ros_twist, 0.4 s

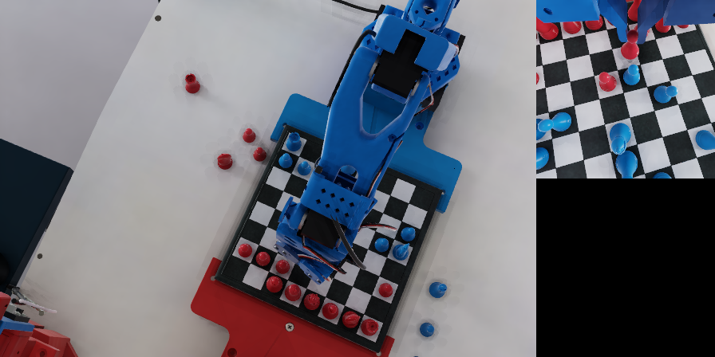R 226 -6 52, 0 1 -100, -31 -95 -1, 4. Camera 335 -12 725, -24 -10 -97, -40 92 0

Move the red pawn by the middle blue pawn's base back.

twist: {linear: {x: 0.006, y: 0.007, z: -0.002}, angular: {x: 0.00, y: -0.04, z: 0.06}}
gripper: {position: 0.000}
